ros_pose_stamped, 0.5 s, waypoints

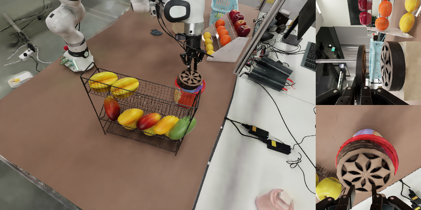R 732 -434 257, 29 -25 -92, 66 75 1, 32. L 345 200 243, 71 70 -4, -1 -4 -100, 10. Camera 855 -1143 871, -23 54 -81, 88 47 6
right_pose: {position: {x: 0.7324, y: -0.4345, z: 0.2575}, orientation: {x: 0.345, y: 0.918, z: -0.066, w: 0.183}}
right_gripper: {position: 0.0321}
left_pose: {position: {x: 0.3448, y: 0.2003, z: 0.2429}, orientation: {x: -0.666, y: 0.272, z: -0.274, w: 0.638}}
left_gripper: {position: 0.0103}

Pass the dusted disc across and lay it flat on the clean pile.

right_pose: {position: {x: 0.7444, y: -0.4370, z: 0.2570}, orientation: {x: 0.342, y: 0.923, z: -0.062, w: 0.163}}
right_gripper: {position: 0.0327}
left_pose: {position: {x: 0.3513, y: 0.2014, z: 0.2426}, orientation: {x: -0.651, y: 0.279, z: -0.279, w: 0.649}}
left_gripper: {position: 0.0001}
